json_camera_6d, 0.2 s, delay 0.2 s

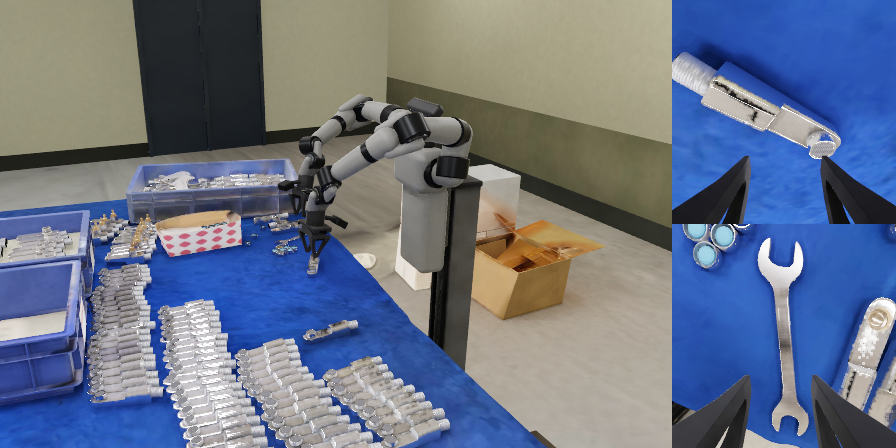R -125 -39 2137, -17 98 11, -70 -20 68, 40. L -74 84 1873, -11 95 28, 52 30 -80, 47. Camera 787, 0 -94 -34
{"right": {"position": [-0.125, -0.039, 2.137], "rotation": [-0.690, -0.036, -0.723, -0.705, -0.197, 0.682], "gripper": 0.040}, "left": {"position": [-0.074, 0.084, 1.873], "rotation": [0.846, -0.063, 0.529, 0.522, 0.296, -0.800], "gripper": 0.047}}

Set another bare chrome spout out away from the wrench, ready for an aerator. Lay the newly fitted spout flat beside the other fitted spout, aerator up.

{"right": {"position": [-0.153, -0.067, 2.198], "rotation": [-0.879, 0.157, -0.449, -0.476, -0.297, 0.828], "gripper": 0.040}, "left": {"position": [-0.071, 0.077, 1.882], "rotation": [0.497, -0.118, 0.860, 0.864, 0.162, -0.477], "gripper": 0.048}}
